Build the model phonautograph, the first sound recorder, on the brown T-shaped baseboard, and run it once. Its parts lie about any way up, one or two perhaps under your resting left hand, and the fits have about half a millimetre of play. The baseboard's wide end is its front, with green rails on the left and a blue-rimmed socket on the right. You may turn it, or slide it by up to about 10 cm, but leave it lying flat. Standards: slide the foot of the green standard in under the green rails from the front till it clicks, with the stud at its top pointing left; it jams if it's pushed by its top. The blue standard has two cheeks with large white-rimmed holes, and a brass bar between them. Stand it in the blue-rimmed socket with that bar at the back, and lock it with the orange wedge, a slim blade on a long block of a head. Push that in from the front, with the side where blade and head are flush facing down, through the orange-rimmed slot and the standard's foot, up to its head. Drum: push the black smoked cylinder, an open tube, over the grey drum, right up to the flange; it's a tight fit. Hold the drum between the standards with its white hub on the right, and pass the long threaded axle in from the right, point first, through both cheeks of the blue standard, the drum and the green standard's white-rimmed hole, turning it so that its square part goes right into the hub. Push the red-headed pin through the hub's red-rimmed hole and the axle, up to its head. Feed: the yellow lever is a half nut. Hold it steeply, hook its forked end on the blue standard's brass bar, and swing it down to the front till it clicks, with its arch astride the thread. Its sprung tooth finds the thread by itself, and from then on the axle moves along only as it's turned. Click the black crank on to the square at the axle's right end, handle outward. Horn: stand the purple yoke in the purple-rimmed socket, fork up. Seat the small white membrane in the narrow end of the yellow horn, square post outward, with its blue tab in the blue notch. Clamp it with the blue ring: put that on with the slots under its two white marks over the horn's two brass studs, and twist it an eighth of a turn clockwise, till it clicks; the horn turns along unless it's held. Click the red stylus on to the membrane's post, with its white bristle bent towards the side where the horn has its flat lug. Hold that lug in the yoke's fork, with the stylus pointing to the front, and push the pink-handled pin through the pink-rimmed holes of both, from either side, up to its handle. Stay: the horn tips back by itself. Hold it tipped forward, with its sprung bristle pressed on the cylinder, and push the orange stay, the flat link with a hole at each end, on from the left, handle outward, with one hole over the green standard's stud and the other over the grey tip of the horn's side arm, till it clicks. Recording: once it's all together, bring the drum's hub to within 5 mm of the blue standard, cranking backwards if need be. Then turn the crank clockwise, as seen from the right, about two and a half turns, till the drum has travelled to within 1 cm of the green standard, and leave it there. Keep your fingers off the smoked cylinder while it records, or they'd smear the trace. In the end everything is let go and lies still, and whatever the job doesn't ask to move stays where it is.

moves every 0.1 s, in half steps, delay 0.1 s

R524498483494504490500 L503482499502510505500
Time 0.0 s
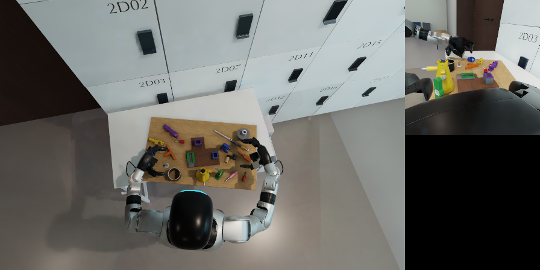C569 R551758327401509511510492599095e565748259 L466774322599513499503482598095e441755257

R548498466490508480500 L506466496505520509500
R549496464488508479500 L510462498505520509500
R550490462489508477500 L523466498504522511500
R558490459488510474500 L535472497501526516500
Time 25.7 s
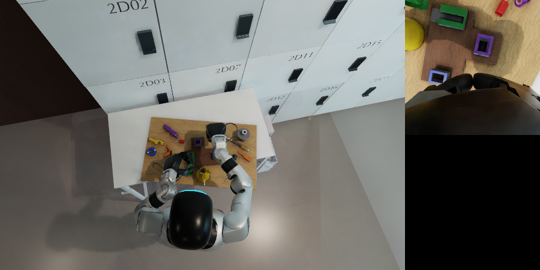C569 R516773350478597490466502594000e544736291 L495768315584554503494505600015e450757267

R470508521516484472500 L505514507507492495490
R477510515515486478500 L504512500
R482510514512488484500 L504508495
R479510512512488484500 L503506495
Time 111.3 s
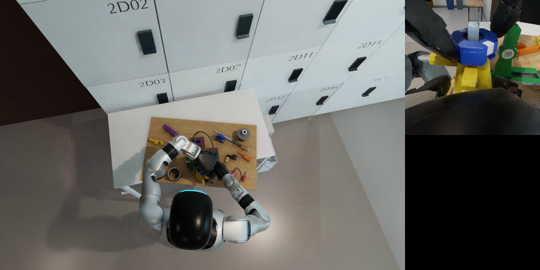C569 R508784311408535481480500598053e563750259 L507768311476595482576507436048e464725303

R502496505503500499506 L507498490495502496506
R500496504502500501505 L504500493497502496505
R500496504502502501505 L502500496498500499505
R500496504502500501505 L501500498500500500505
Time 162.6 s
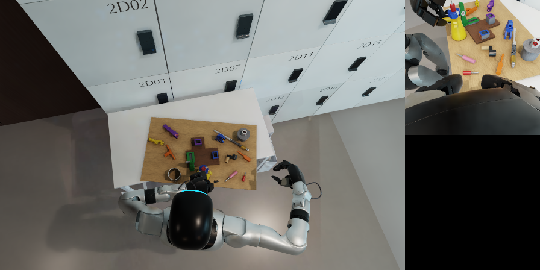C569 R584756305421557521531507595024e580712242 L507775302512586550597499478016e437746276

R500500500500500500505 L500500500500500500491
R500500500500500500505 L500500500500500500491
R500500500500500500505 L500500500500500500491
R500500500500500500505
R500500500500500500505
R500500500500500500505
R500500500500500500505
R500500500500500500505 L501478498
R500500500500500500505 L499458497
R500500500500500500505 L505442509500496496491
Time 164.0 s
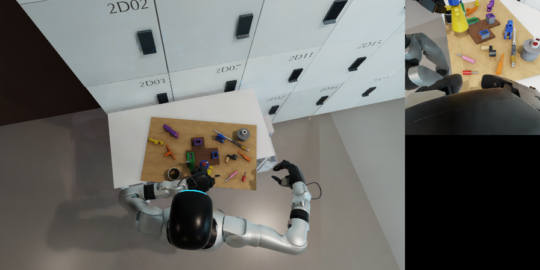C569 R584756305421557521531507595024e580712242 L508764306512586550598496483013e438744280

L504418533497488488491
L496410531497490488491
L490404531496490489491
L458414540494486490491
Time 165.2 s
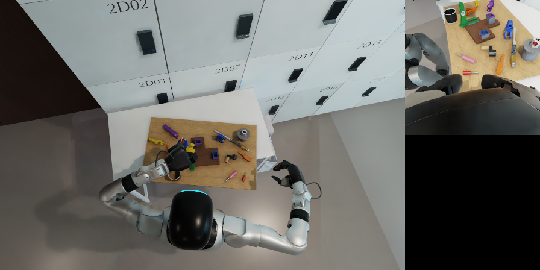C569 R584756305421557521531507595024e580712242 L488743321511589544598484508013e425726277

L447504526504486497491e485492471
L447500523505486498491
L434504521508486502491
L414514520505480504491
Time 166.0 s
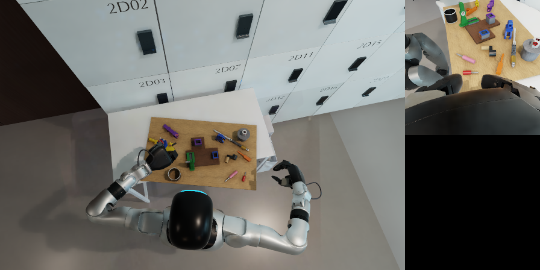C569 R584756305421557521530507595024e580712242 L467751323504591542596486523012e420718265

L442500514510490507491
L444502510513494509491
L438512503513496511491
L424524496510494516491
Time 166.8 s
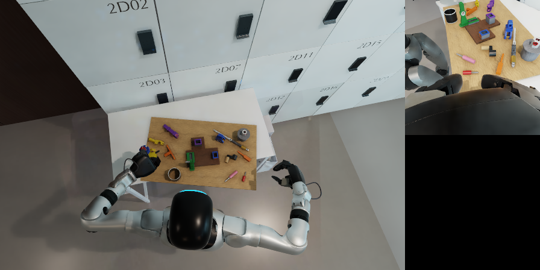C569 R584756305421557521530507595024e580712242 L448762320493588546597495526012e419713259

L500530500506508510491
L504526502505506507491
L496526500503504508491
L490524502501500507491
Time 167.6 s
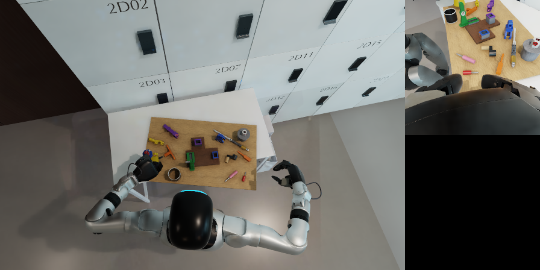C569 R584756305421557521530507595024e580712242 L449771318492587549598497521012e419721258

L491514505
L491514505
L491510505
L491504505
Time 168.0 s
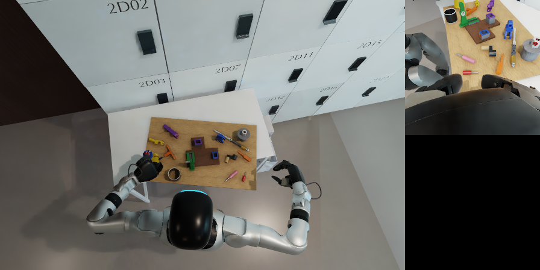C569 R584756305421557521530507595024e580712242 L449774319492587549598497521012e420724258

L491498505
L491498505
L491498505
L491496505
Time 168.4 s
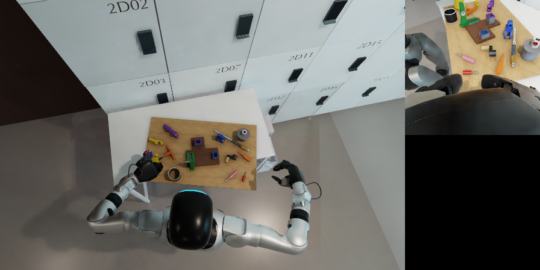C569 R584756305421557521530507595024e580712242 L449774319492587549598498521012e420724258

L494496504
L496498503
L496498503
L496498503
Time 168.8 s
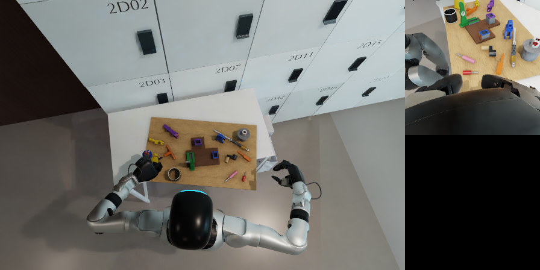C569 R584756305421557521530507595024e580712242 L448774319491587549598499521012e420724258

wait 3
L500504500
L500512500
L500514500
L501512498
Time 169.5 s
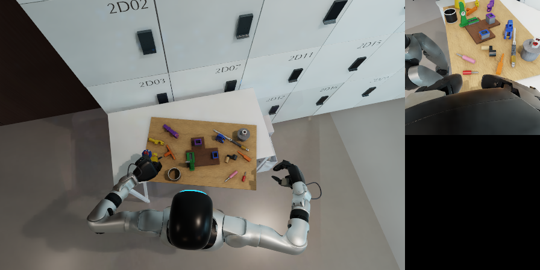C569 R584756305421557521530507595024e580712242 L448774319490586550598499521012e420724258

L502508496
L502508496
L503508495
L503508495
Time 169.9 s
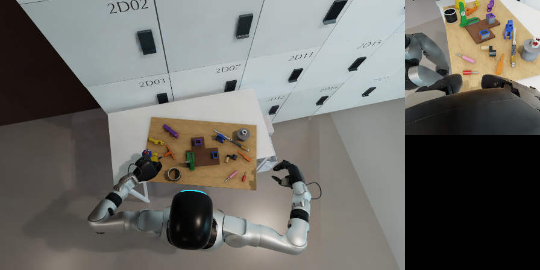C569 R584756305421557521530507595024e580712242 L448775320490586551598499521012e420725258

L500500500500500500491
hold
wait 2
L500500500500500500518
L500500500500500500518
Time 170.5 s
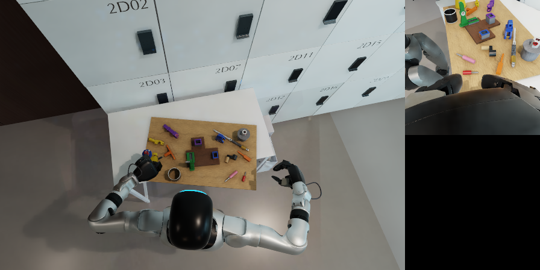C569 R584756305421557521530507595024e580712242 L448775320490586551598499521012e420725258

L500500500500500500515
L500500500500500500510
L500500500500500500508
L500500500500500500507
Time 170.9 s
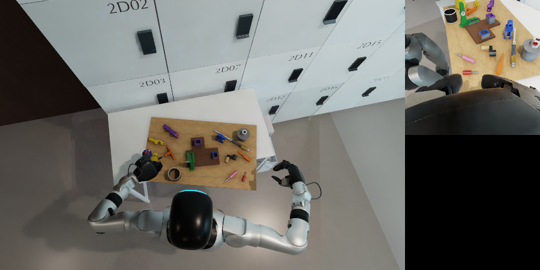C569 R584756305421557521530507595024e580712242 L448775320490586551598499521019e420725258

L500500500500500500506
L500500500500500500506
L500500500500500500506
L500500500500500500505
L500500500500500500505
L500500500500500500505
R473508505512492490500 L503482488500500500505
R447518508520484481500 L506464478500500500505
R426520510529476476500 L523452480502506496505
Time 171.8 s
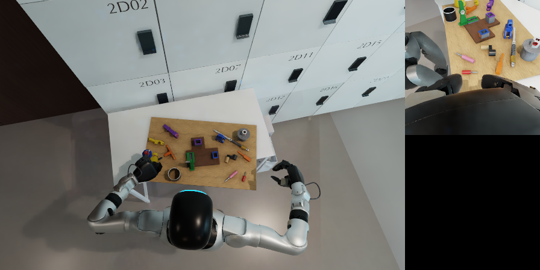C569 R582758305422559522529503596024e580713241 L447774318489586550598500520021e420724258

R421518512533472474500 L540452491504512493505
R421524506530472475500 L555456498504518491505
R421526506529472472500 L561460499502520492505
R427524504528476474500 L555458520503510495505
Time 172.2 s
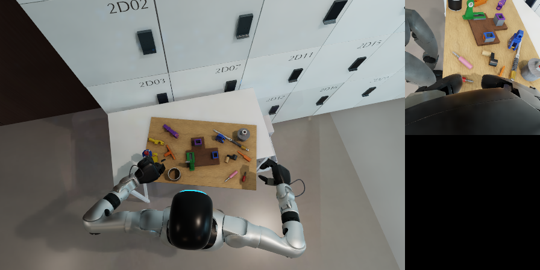C569 R570761307428566523514481597024e580716239 L454766316495585552599498513021e419718258

R432528502523478476500 L543454539503500499505
R447522499518482482500 L530462539502494501505
R444524501519482478493 L521478548501488503496
R436526500523480476493 L517488562501484503500
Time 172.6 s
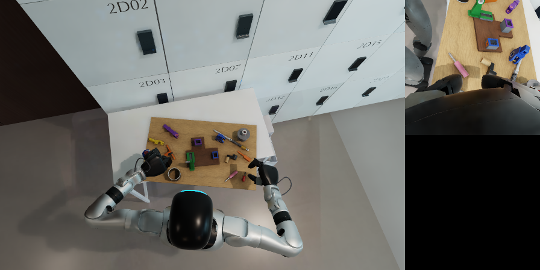C569 R559764309434571525499466594024e580721240 L461759323496583555599497512021e420720262

R447520499518484482495 L508498546499488502500
R448520497518482482490 L509508545494486504494
R442522501521480479491 L517504557496484505494
R448516501519482485493 L517498551499488502500
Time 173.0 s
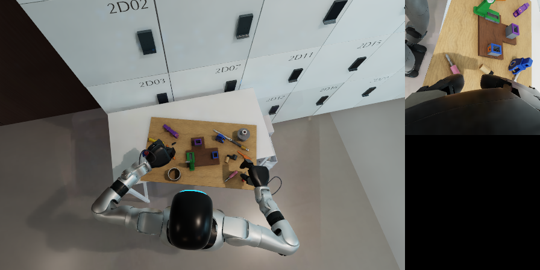C569 R551767310440575529487455588019e578727241 L465757333492583555598496519019e422726269

R453518497515484483492 L518506545494488504492
R451516496517484484493 L528504552492486503493
R443516499520482483500 L543496563494486499495
R443516499520480483492 L545504558487484500492
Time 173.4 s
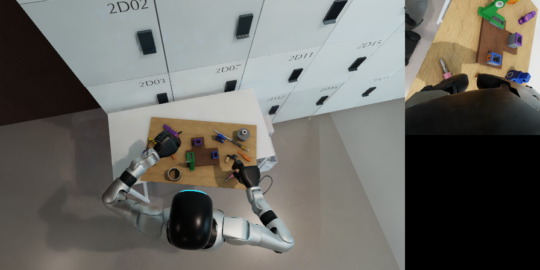C569 R543770311445577532475448581009e576733242 L471756342489584552596497526010e428732278

R443516499520480483494 L552506552485484499494
R443518499520480481500 L561506548482486496500
R460514496513486486500 L539504530487490496500
R460512496513486486500 L540506522483492494500
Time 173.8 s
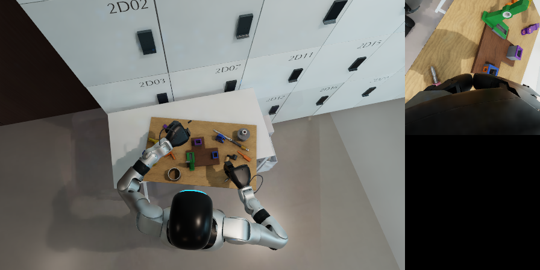C569 R535772312450579536462442572000e574739245 L480757351486589544594498534000e439735289

R452512499518486486500 L558510517479492492500
R444514501521482484500 L577510520476492490500
R440516500522480482500 L573518509473494491500
R436518498523478480500 L571526501469494490500
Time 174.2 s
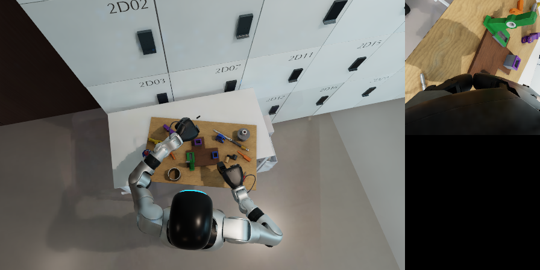C569 R528775313454579541452439563000e571744247 L491760354489594531592498538000e448735295

R442516496520482483500 L562524497474496489500
R442516496520482481500 L555530493474496489500
R439516497522480482500 L554540489474498489500
R439514497521480484500 L551538487476500490500
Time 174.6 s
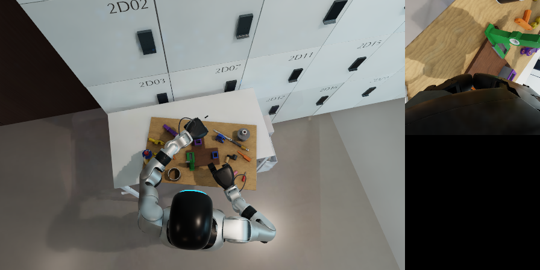C569 R520778315460579547439439551000e566749251 L501767353494599514591500542000e458735298

R437516496522478482500 L533542492482498491500
R428516496526476479500 L521546494487498491500
R429516494525476481500 L510540498493498492500
R436516493522478482500 L503530499495498496500
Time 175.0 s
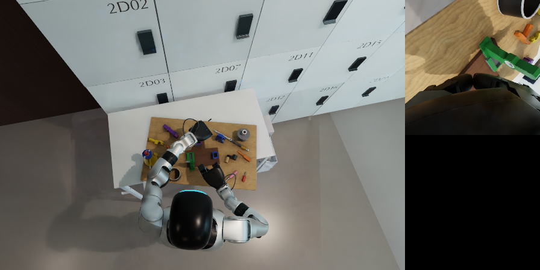C569 R510781316464577553428441536000e561753255 L506776351499600501589501545000e465736298

R445512493518480486500 L499520502
R446508492517482488500 L500518500502500496500
R459502489512486495500 L502510501
R463500489512488495500 L505500503
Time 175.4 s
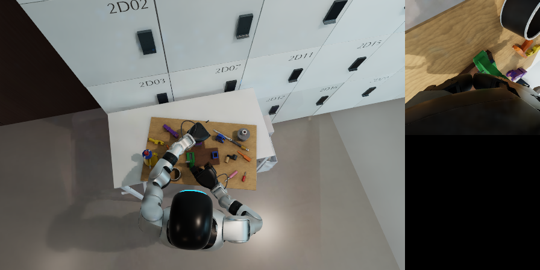C569 R504784317467575558420445524000e556755258 L504781351501600499588499547000e466737298

R464498491511486496500 L509494504
R461498492511486496500 L510492503
R469496491507490499500 L513490502504504502500
R469496490507490499500 L512488503506504501500
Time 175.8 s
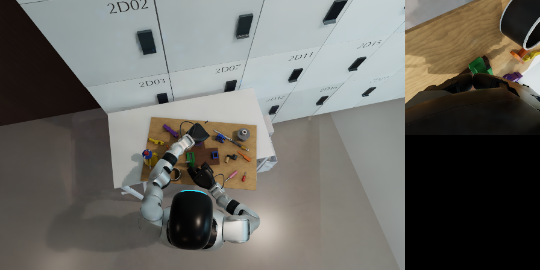C569 R501785317468573560417448519000e554756260 L503782351502600498588499548000e466738298

R469496491507490499500 L510490503
R464498491508488497500 L508492502
R464496491508488497500 L504496502
R469494490507490499500
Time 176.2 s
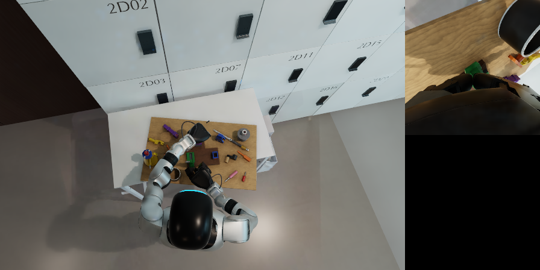C569 R499786317468572561415450516000e552756261 L505781351501600501589498547000e466737298

R477492489505492503500
R478492489503492504500
R479492488503492504500
R479492488503492504500
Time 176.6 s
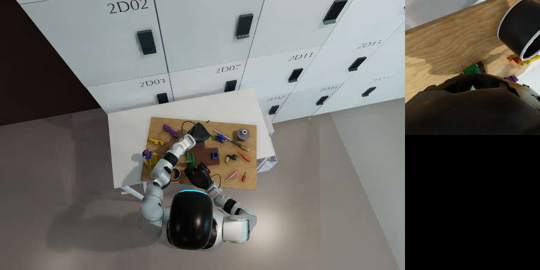C569 R498786317469572562414451514000e551756261 L505781351501600501588498547000e466737298

R479490488503492504500
R484492492503494504500
R489494495
R495496497
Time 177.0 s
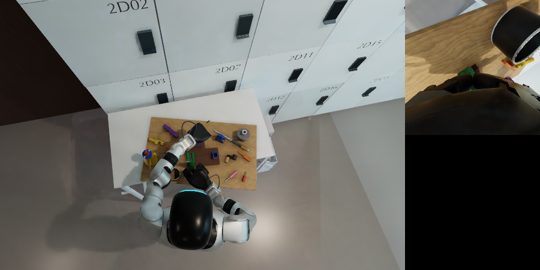C569 R496785316466571562415449511000e551757261 L505781351501600501589498547000e466737298

hold
hold
hold
hold
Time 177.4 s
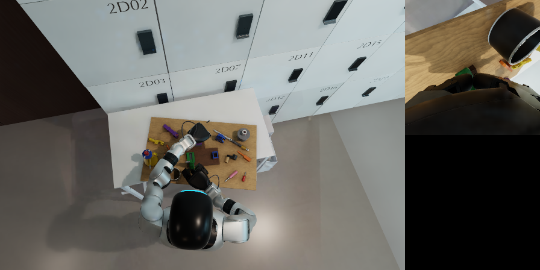C569 R495785316465570562415449510000e551757261 L505781351501600501589498547000e466737298

L497506496497500501500
L495512496
L493516492496500503500
L492520489
L493516492
L492514494497500501500
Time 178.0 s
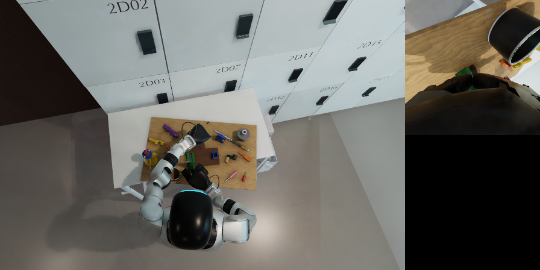C569 R495785316465570562415449510000e551757261 L504783350500600500589500546000e466738297

L490516493495498502500
L490518493
L489522490495498502500
L486528487494498504500
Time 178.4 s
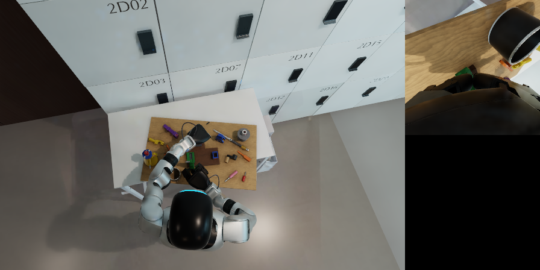C569 R495785316465570562415449510000e551757261 L504783350501600500589500546000e466738297

L486528487494498504500
L486528487494498504500
L486528487494498504500
L486528487494498504500
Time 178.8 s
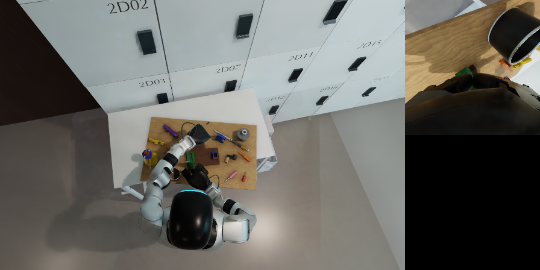C569 R495785316465570562415449510000e551757261 L504783350501600500589499546000e466738297

L486528487494498504500
L486528487494498504500
L486528487494498504500
L486526487493496505500
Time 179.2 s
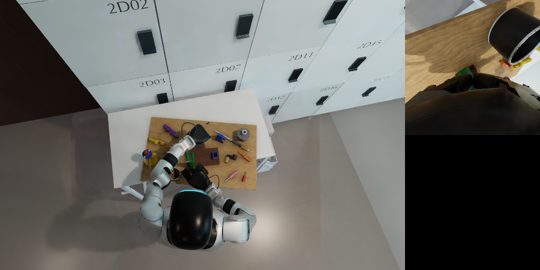C569 R495785316465570562415449510000e551757261 L504783350501600500589499545000e466738297

L486526487493496505500
R499504506 L486528487493496505500
R499506511503500499500 L486528487493498505500
R499508511 L486528487493498505500
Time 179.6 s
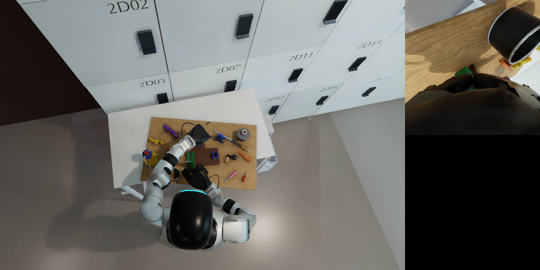C569 R495785316465570562415449510000e551757262 L504783350501600501589499546000e466738297

R499506511 L486528487493498505500
R497502514 L489526486494498504500
R499502511 L489526486494498504500
R499502511 L488526488494498504500
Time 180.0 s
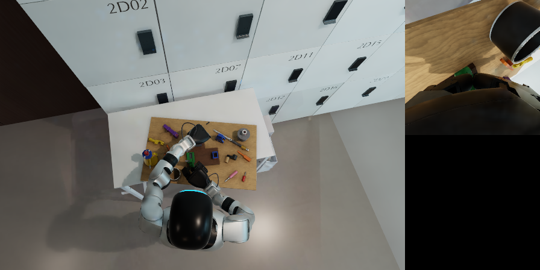C569 R495785318466569563414450509000e549757263 L504783350501600501589499546000e466738297

R500502513 L486528487491498505500
R498500517 L486528487491498505500
R497502519 L488526488494498504500
R498502513 L489526486494498504500
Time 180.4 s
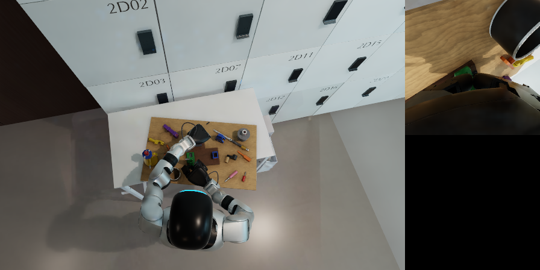C569 R494785321466569563414450508000e549756265 L504783350501600500589499545000e466738297

R498502513 L489526486494498504500
R500502513 L486528487493496505500
R500502513 L486528487493496505500
R500502513 L486528487493496505500
